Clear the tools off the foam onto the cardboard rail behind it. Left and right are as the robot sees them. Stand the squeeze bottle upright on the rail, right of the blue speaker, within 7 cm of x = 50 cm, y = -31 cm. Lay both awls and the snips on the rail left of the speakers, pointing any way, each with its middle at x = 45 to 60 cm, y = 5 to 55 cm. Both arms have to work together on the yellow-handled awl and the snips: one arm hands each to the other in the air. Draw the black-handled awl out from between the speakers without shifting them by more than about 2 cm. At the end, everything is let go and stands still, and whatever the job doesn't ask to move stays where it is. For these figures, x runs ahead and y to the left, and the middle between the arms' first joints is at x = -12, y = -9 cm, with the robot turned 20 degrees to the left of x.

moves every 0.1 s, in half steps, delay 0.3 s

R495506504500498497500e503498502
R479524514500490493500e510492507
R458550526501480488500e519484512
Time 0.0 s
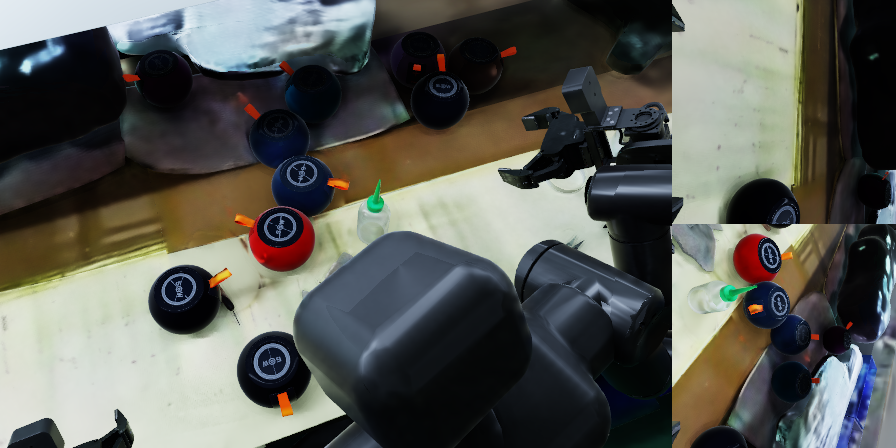C560 R568685391428558538546499589108e617702311 L406719288466558574591502540107e488714208

R437576527500470487500e526478515
R420598522500466487500e530472520
R409614511497466490500e533468523
R405624493492468497500e532466524
R414628478492474501500e530466523
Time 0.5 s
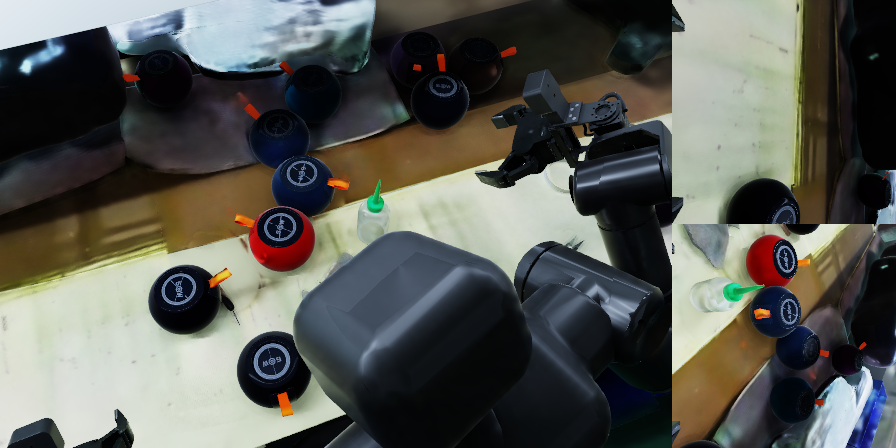C560 R557696397427562529531493595108e621699313 L406719288466558574591502540107e488714208

R430624467490482503500e527468518
R449610461489490504500e521472516
R469586464489494504500e516478512
R487556475492496501500e510486507
R497526488e504494505
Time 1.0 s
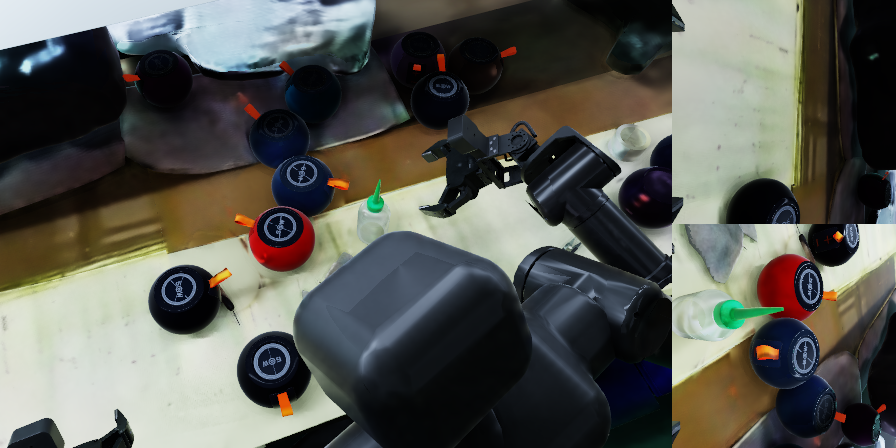C560 R535724395422562511510495599108e627692319 L406719288466558574591502540107e488714208

R499508494
R501502498
hold
hold
R487512500
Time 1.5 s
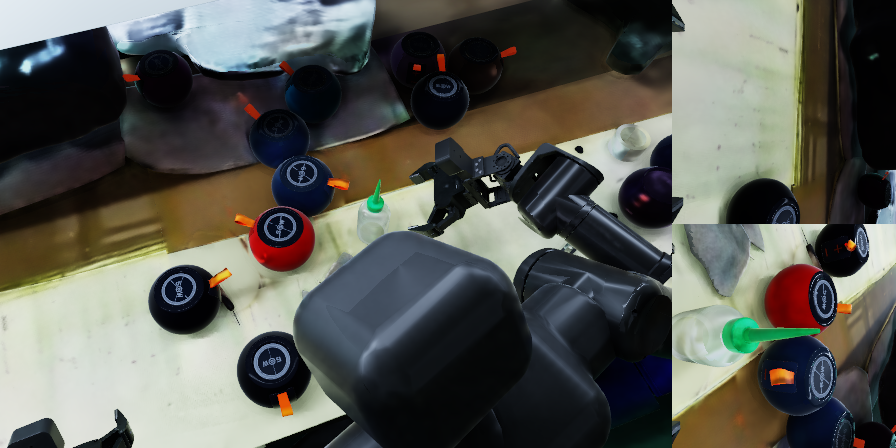C560 R532733391421561507508500600108e629689321 L406719288466558574591502540107e488714208

R476522502
R453534502500500500494
R438544506500500500494
R442540504500500500488
R454530505500500500488
R468516503499500502490
R479510501499500502494
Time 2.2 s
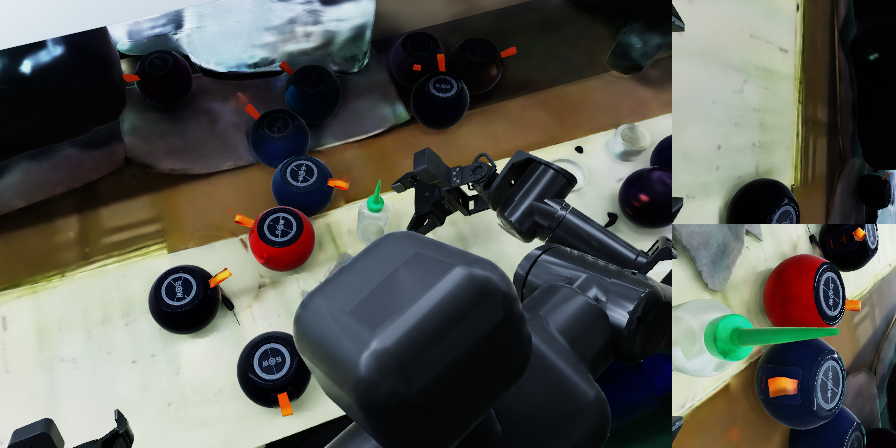C560 R523742391422562507509500600103e625693325 L406719288466558574591502540107e488714208

R490504503502500501488
R496500502502500501488
R499500502500500500488
R499500502500500500488
R499500502500500500488
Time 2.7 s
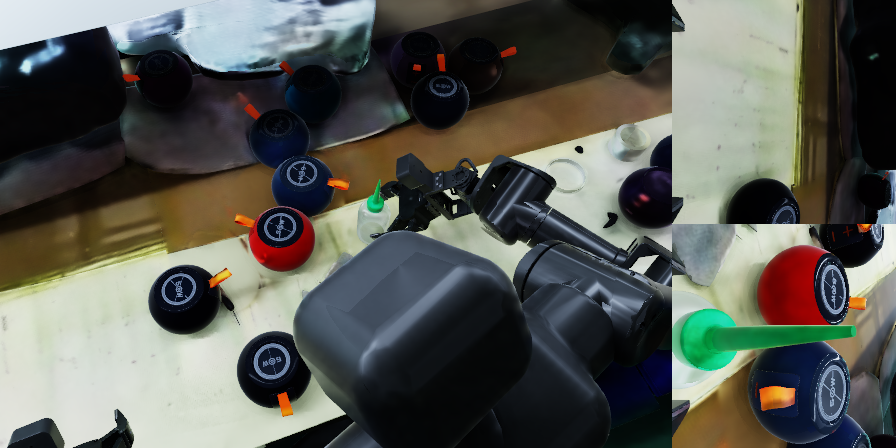C560 R517745391422562506508500600085e620696328 L406719288466558574591502540107e488714208

R499498502500500500488
R500500500500500500488
R500500500500500500488
R500500500500500500488
R500500500500500500494
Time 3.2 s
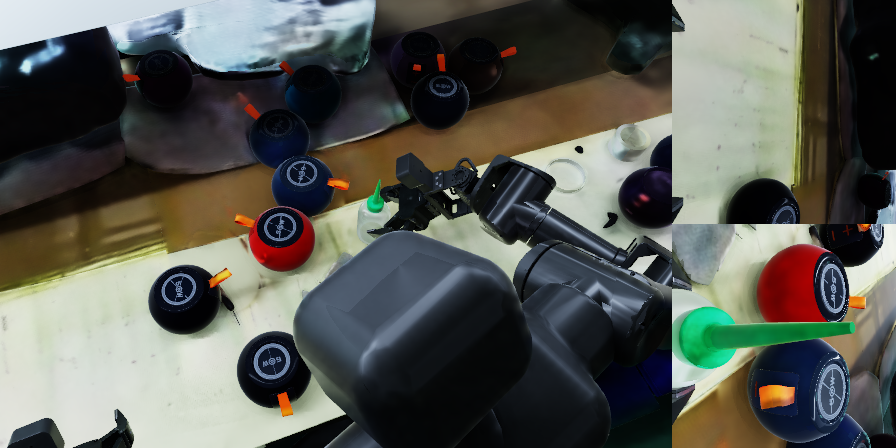C560 R517745392422562507508500600066e620696328 L406719288466558574591502540107e488714208

R500500500500500500494
R500500500500500500494
R500500500500500500504
hold
hold
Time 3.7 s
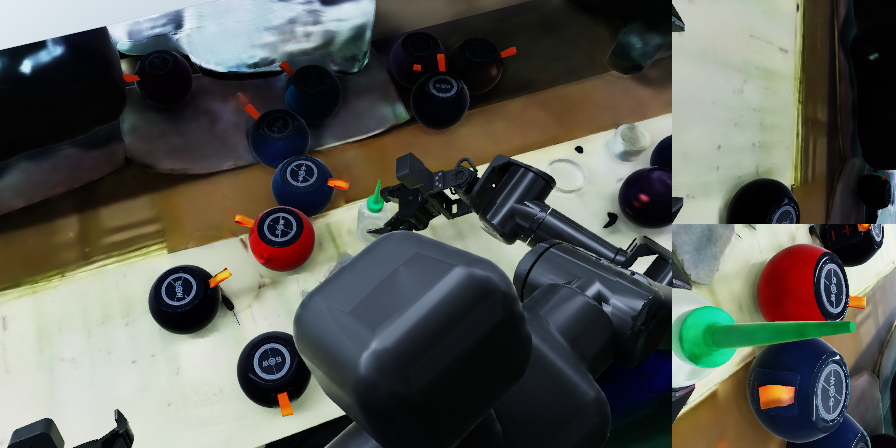C560 R517745392422562507508500600065e620696328 L406719288466558574591502540107e488714208

R503486500
R506472499
R508448513502504501500
R513434530502508501500
R511448571502522501500
R511470604503534500500
R507482626502538501500
R505484632503540502500
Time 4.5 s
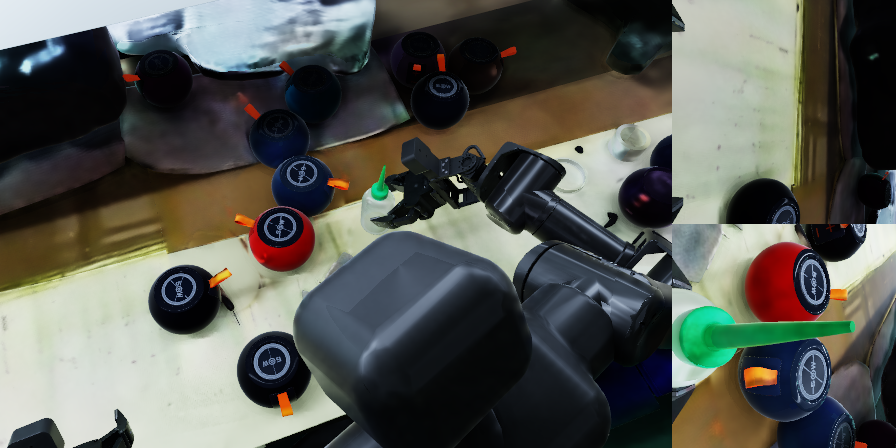C560 R520737396422562510514501599065e620695329 L406719288466558574591502540107e488714208

R505488629503540502500
R504492621500538503500
R501510591500528503500
R497524560502518501500
R498536526500508500500
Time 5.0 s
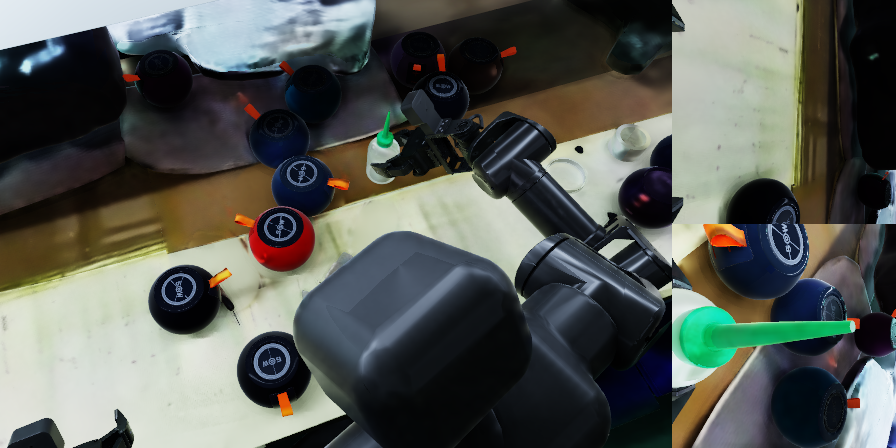C560 R523735427431562537547500588065e610700337 L406719288466558574591502540107e488714208

R498534509
R499522502
R500514500
hold
hold
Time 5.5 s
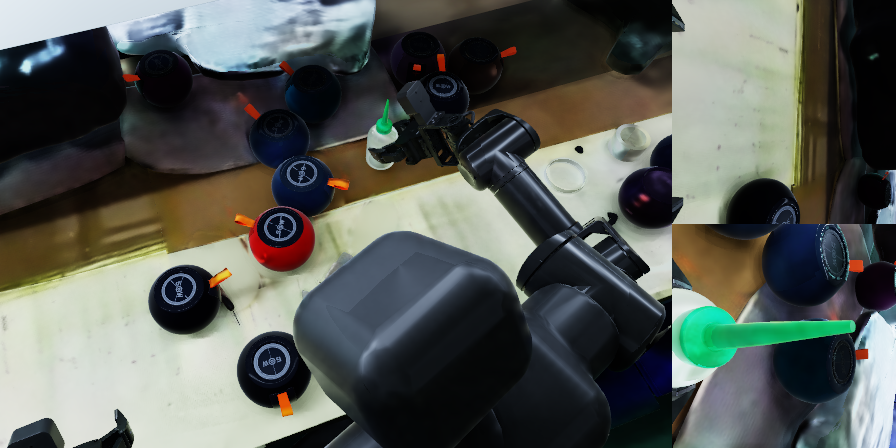C560 R523742437435562545557500582065e602702340 L406719288466558574591502540107e488714208

hold
hold
R498498499500500500530
R500498500500500500530
R500498500500500500522
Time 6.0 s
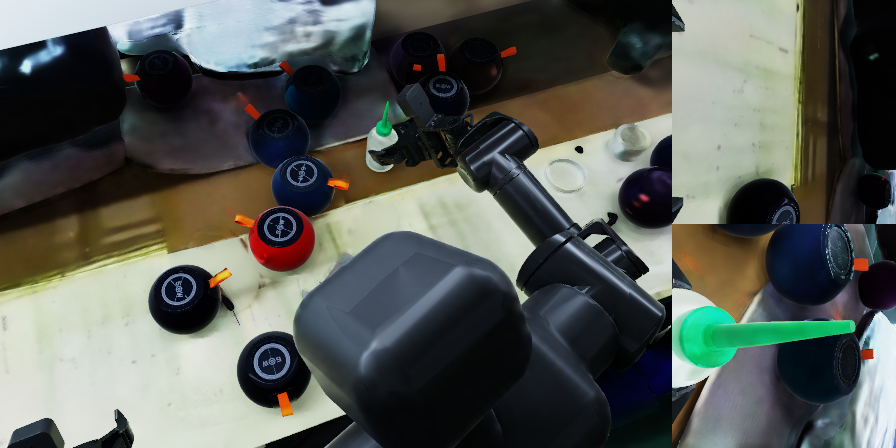C560 R523743438435562545557500582065e602702340 L406719288466558574591502540107e488714208

R500500500500500500506
hold
hold
hold
R510490493500500500494
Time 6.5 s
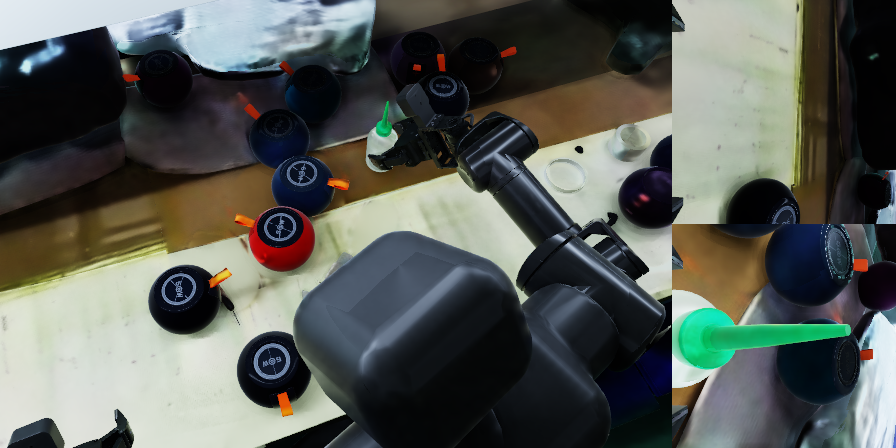C560 R523743437435562545557500582094e602702340 L406719288466558574591502540107e488714208

R521480486500500500494
R546462472500500500488
R563448460500500500488
R581446453502494497488
R589454449502488494488
R607482448501474488488
R617504448501460486488
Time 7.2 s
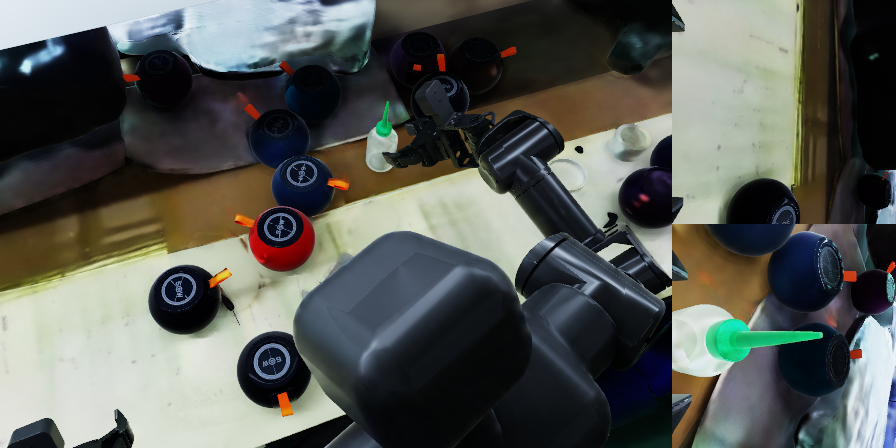C560 R532733431434561544556501583080e611700335 L406719288466558574591502540107e488714208

R630522451499456482488
R633528450499454482492
R636528450502452481493
R637528448502452481495
R633526450499452482493
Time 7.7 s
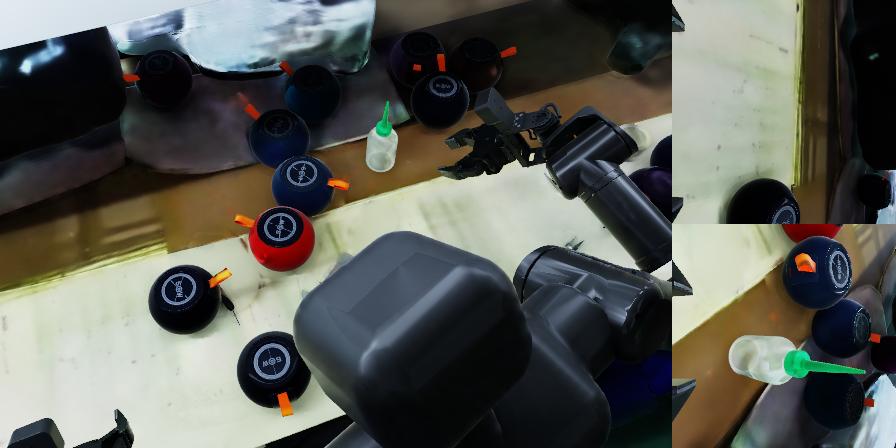C560 R557729417428566521525496597061e630686326 L406719288466558574591502540107e488714208

R629524452499454482495
R627520455500454483494
R626520453502452484500
R625520454502452484495
R622522455499454484500e493466555
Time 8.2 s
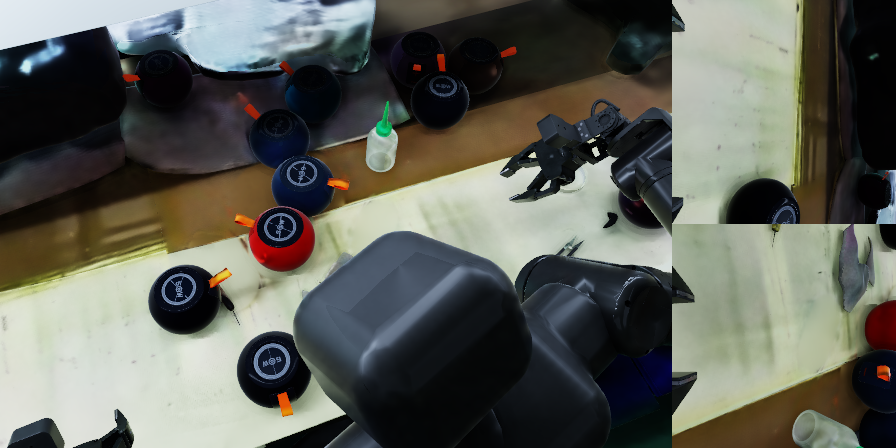C560 R589735402436576490477494597052e636675326 L406719288466558574591502540107e488714208

R601522459500460487500e489468557
R594530456499464484500
R553530467498478489500
R515524486500492497500
R501512496e498488513
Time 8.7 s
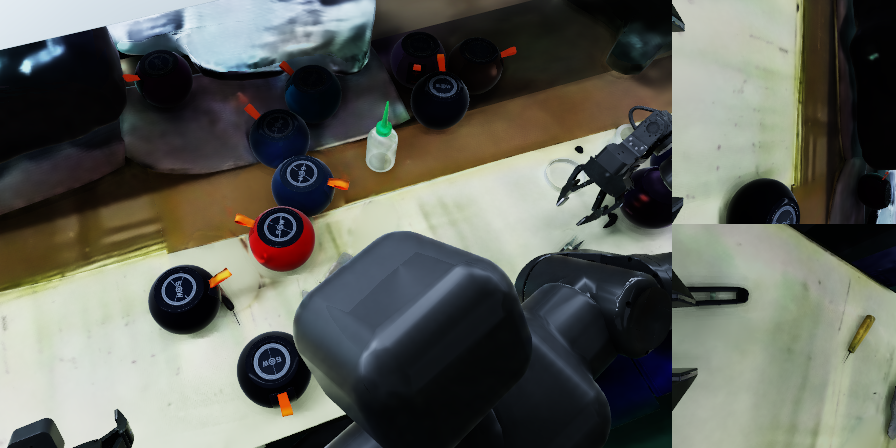C560 R618740390456584467437498578047e635669337 L406719288466558574591502540107e488714208

R501506498e503482510
R509502494
R505502494
hold
hold
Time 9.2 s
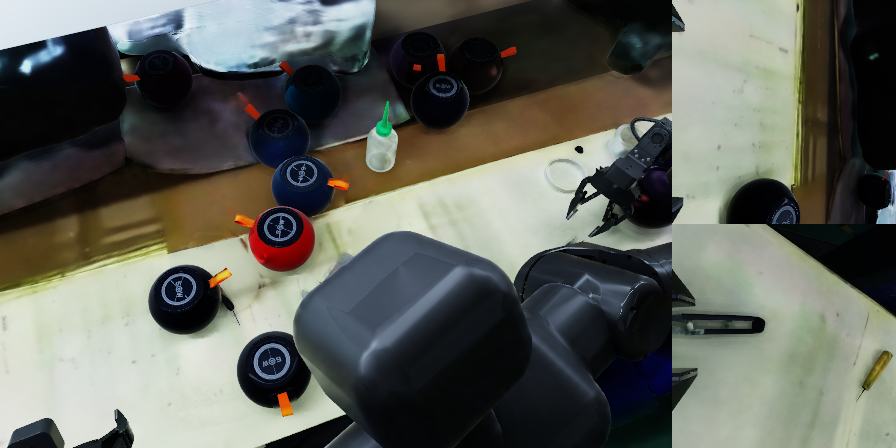C560 R622744387460585464432499573047e633669341 L406719288466558574591502540107e488714208

hold
hold
R500510497
R498518493
R493536482500502500491e500500500
R493548477500504500491e500506497
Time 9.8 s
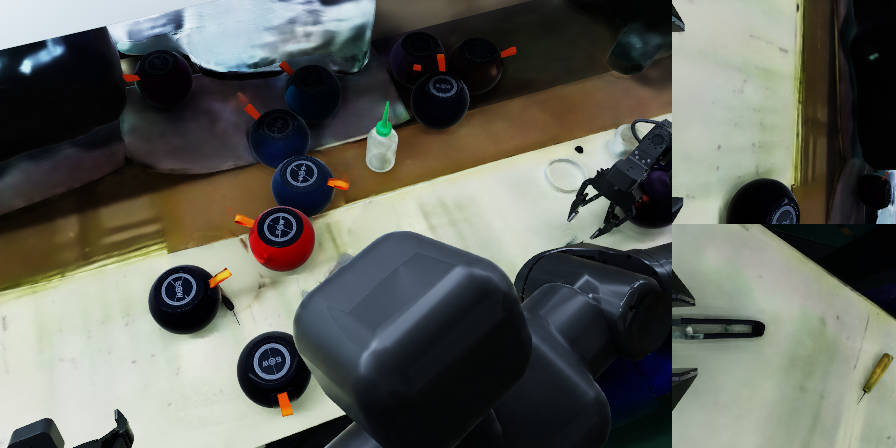C560 R623744386461585464432500573047e633669341 L406719288466558574591502540107e488714208

R499546472495500496489
R491540478498500499493
R487530488
R487522488
R489514494
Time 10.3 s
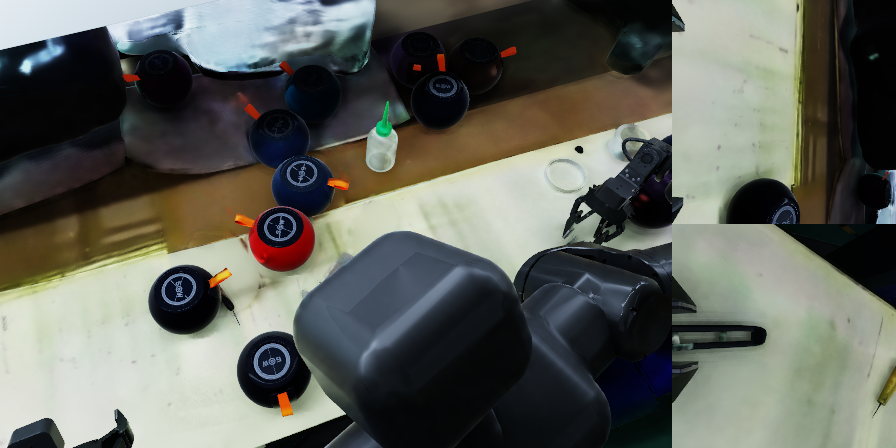C560 R622753382462585464433501574036e632671341 L406719288466558574591502540107e488714208

R494510495
R497506498499502502467
R497504498499502502467
R498502499500500500479
R500502497500500500479
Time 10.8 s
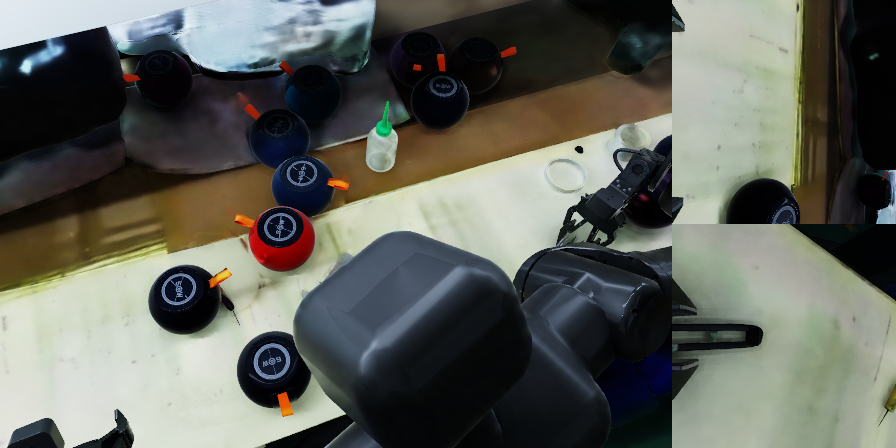C560 R620757380461585464433500574028e632673340 L406719288466558574591502540107e488714208

R500502497500500500479
hold
hold
hold
hold
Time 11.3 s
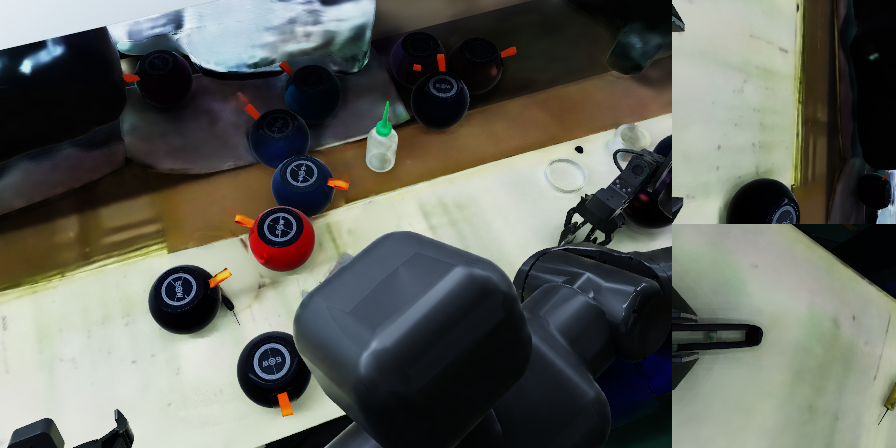C560 R619758380461585465433500574022e632673339 L406719288466558574591502540107e488714208

R500486500
R502470501
R504438505
R501416508
R465424496502498501490 Le490494483
R428442486 Le489492482
R400456477505498504490 L498500493
R383462476506498505490
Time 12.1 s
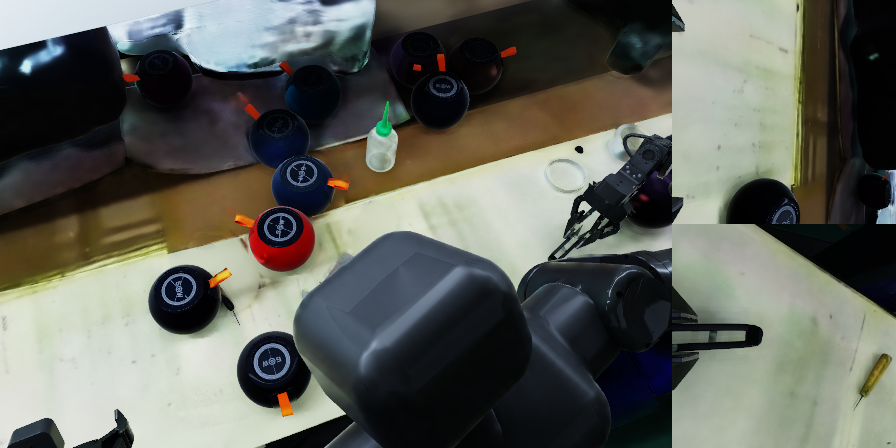C560 R618746381460585465434500575022e638664335 L406719288466558574592502540107e487714207

R374464475506498505490
R369464474505498506490
R368466473505498506490 Le489494482
R368466473506498505490 Le489492482
R368466473506498505490 L513496510499512502482
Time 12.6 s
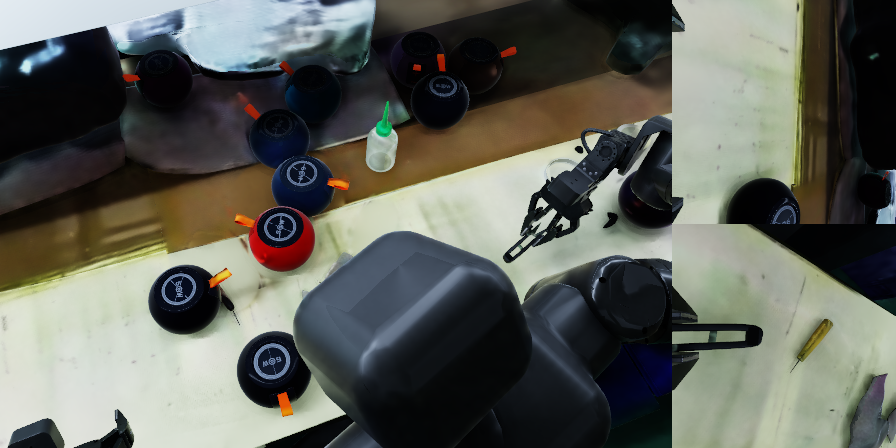C560 R590736376458585468435495575022e643658324 L406719288466558574591502540107e486713205

R368464473505498506490 L529490527500524503482
R366466471505496506490 L555480549501544506473
R365466470504496505490 L575476567500560507483
R365464470 L581474572498566509478
R366464468503496502490 L584472574498568509485
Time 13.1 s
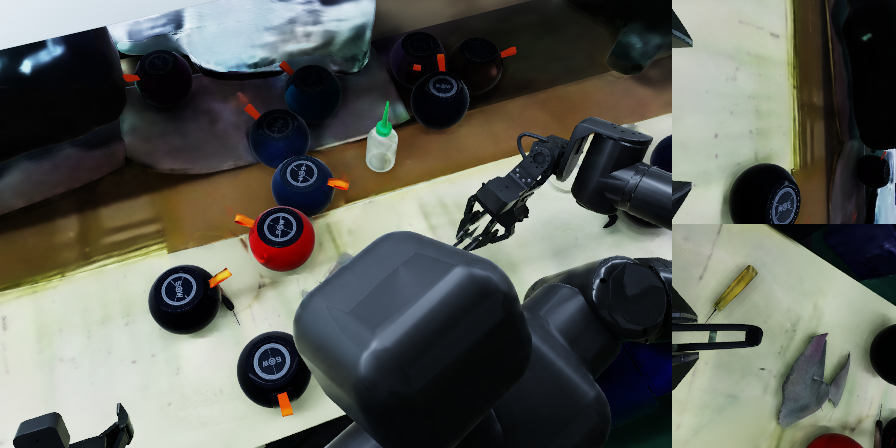C560 R557728369454585473436489576022e642658328 L411717292475557578596504528090e481711201

R367466470503496502490 L585468577500572510478
R370466469503494502490 L588466579501572508485
R372466473504494501490 L585468577500570507485
R373468472506496499490 L583468576501570508491
R377470477506496499490 L577472574502556507495
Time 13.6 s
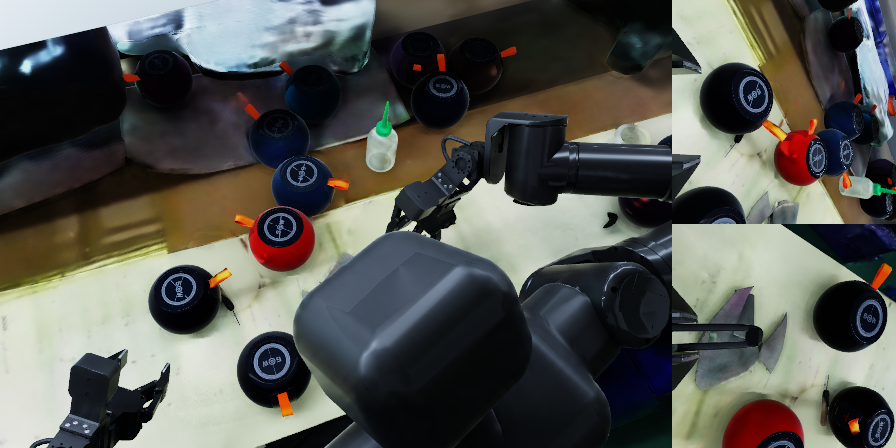C560 R523721363451583475438486577022e629651352 L433709310520558579594512467057e460705200

R378470475504496501490 L574476571501542506500
R385476470 L559484552500524503500
R389480464 L541490536501510498500
R409488458 L520498517
R426494452 L505500506
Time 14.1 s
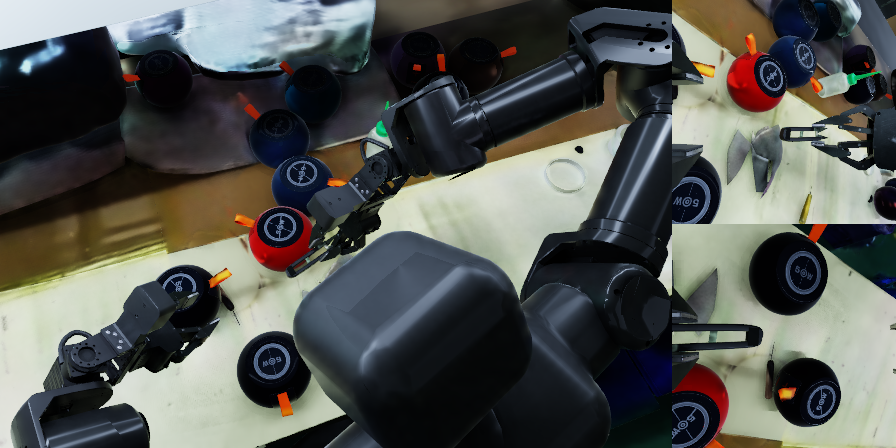C560 R491713356450583477437483576022e596628376 L452703327551561560565518426046e438700216

R452498461
R466498472
R482500487
R492500494
hold
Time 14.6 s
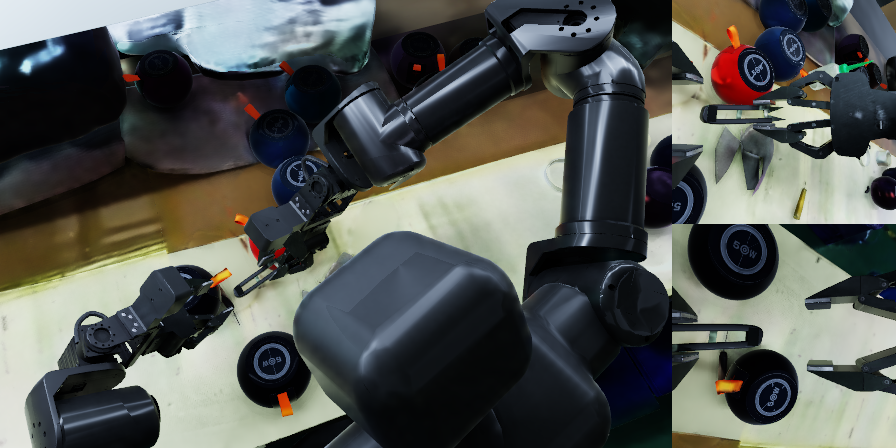C560 R473711346450584477437483576022e573622379 L456702330553561558563518424046e437700221

hold
hold
hold
hold
hold
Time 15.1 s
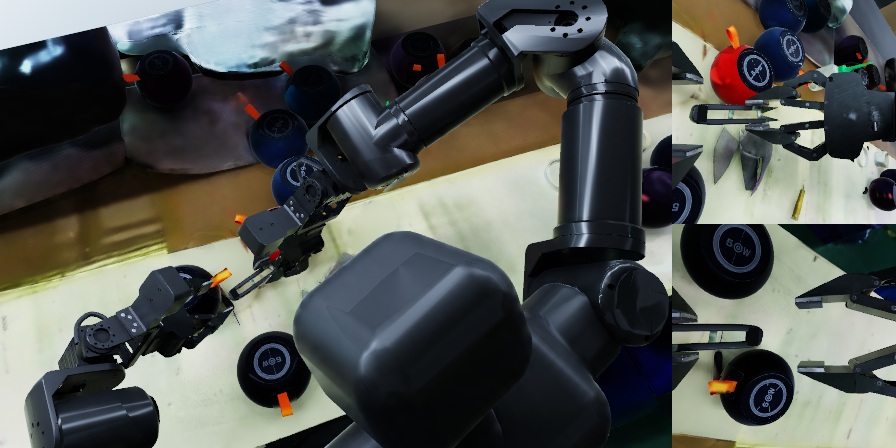C560 R471711346450584477437483575022e570622379 L456702331554560559563517425046e437700221

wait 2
L505506506
L512510511
L523522523500500500488
L530532533500500503488
L531532531500500500492
L528526526
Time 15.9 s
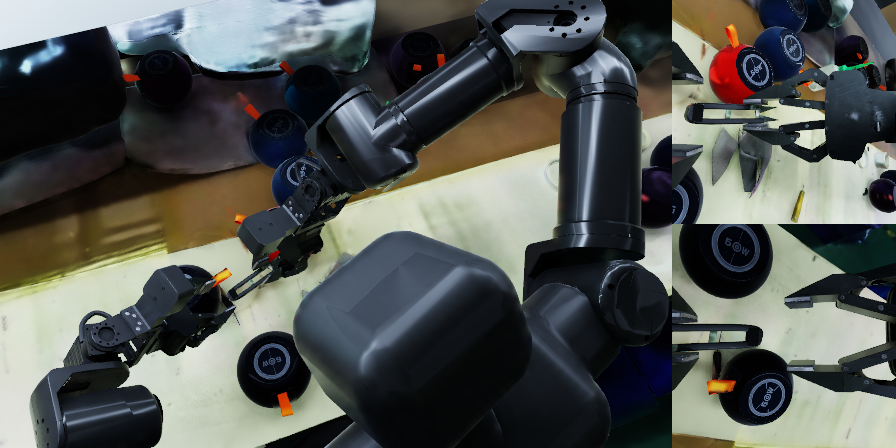C560 R471711345450583477437483575022e570622379 L457704332553560559564517425044e437700222

L517516518
L512508511
L505502506500502503466
L503500502500502500466
L500500500500500500478
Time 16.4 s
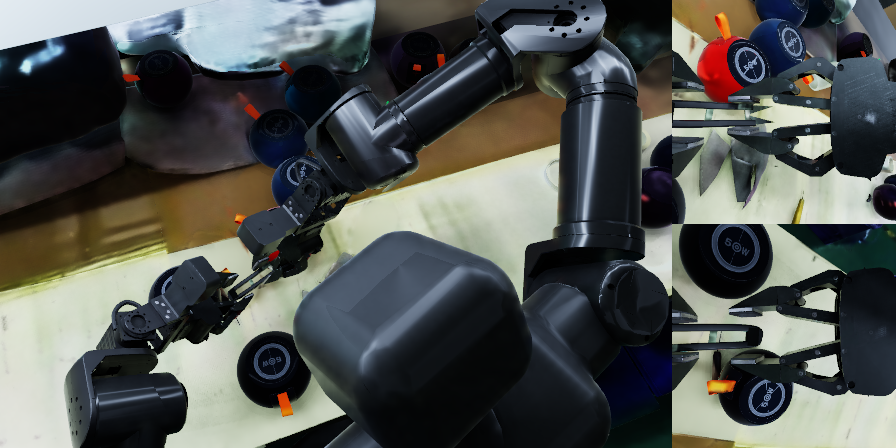C560 R471711345450583477437483575022e570622379 L463711338553560560564517425034e440703226

L500500500500500500480
L500500500500500500480
L500498500500500500480
L500500500
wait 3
R500498500500500500521
R500498500500500500521
R500500500500500500518
R500500500500500500505
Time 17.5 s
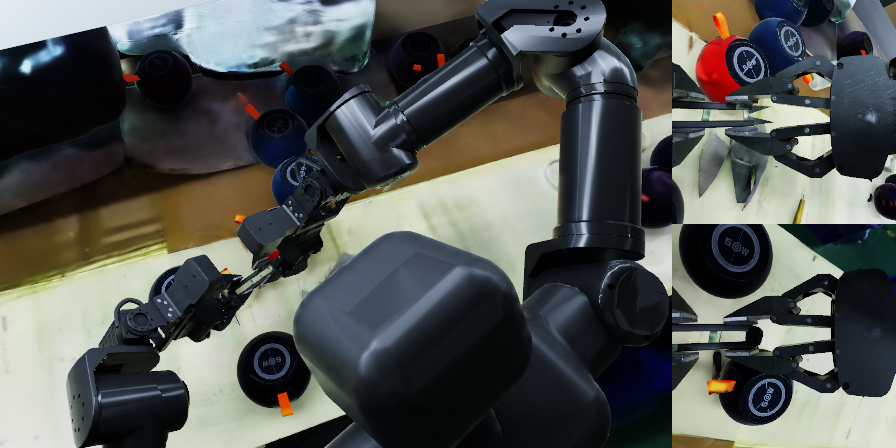C560 R471711345450583477437483575023e570622379 L463711339553561559564518425021e440703227

hold
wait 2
R512492507 L490498490
R524484515 L477496480
R547480531503496500500 L452500481500494500490
R567478541501492498500 L431504485500486500490
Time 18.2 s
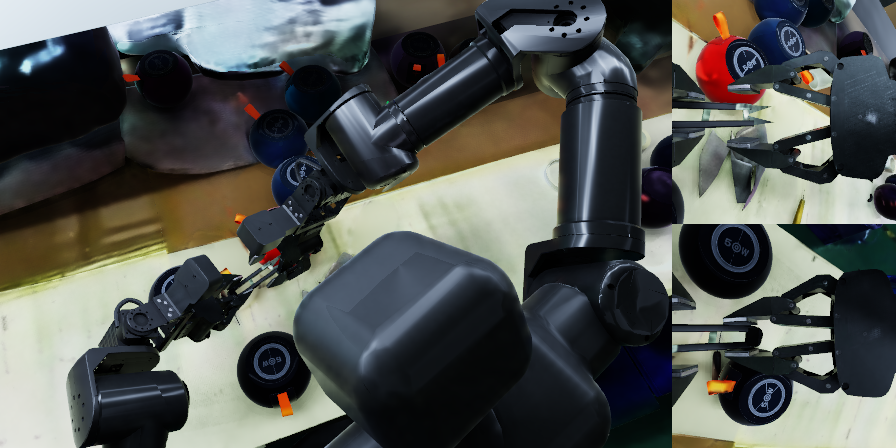C560 R471710345450583476436483575042e572622379 L463711339553561559564517425021e440703226

R591504536501478496500 L410520522498470496490
R605532530503466492500 L402530559498456493490
R619556522502458487500 L401536578499450492490
R620562521502454487500 L400536582499450492490
R619564522501458488500 L398536581499450492490
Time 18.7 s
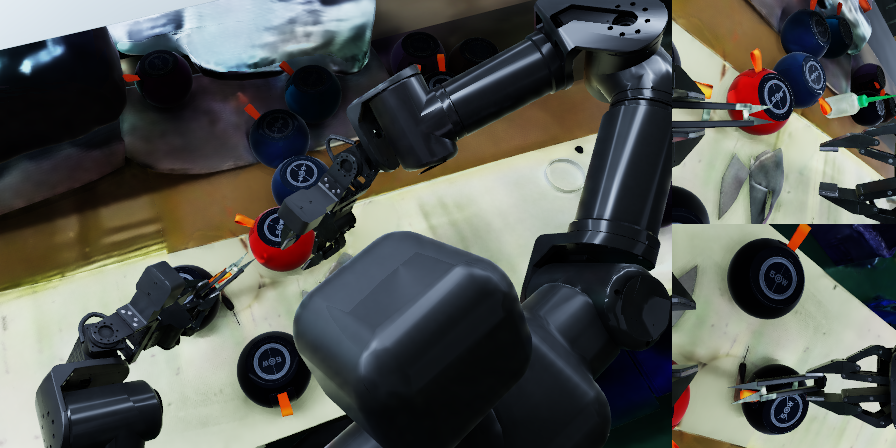C560 R488708352456585471426484565042e588623377 L447713339544560567575516436021e440703224

R616562523500462487500 L400534582499450492490
R619558525501466488500 L397538580499450492490
R622556527502470491500e563548473 L394542577499450492490
R625554527500474493500e565550467 L388550561497450490490
R623554526499476492500 L389556547497452490490
